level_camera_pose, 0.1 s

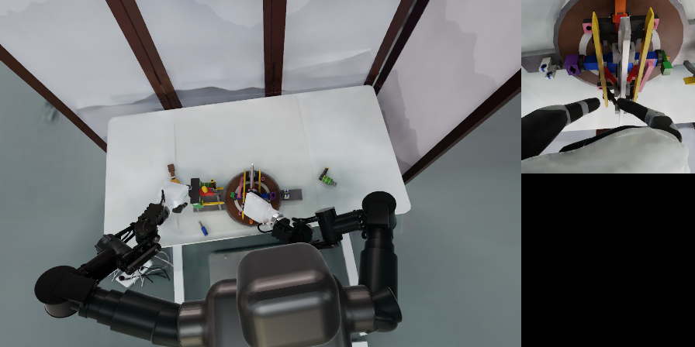R -36 1102 316, 5 85 52, -100 0 9, 17, tips -29 134 182, -35 168 191, -34 130 137, -57 133 135, -75 133 133. L -265 1068 314, 29 96 -4, 36 -7 93, 24, tips 47 129 181, 54 170 189, 48 129 136, 70 130 131, 89 132 128. Camera 1244, -1 93 36, 100 2 0
R491775329505585552400500509017t500500500i500500500m500500500r500500500l500500500 L434767329529596496536493593024t500500500i500500500m500500500r500500500l500500500

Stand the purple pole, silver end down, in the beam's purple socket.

R491775329505585552400500509022 L431769328530595496528495596029
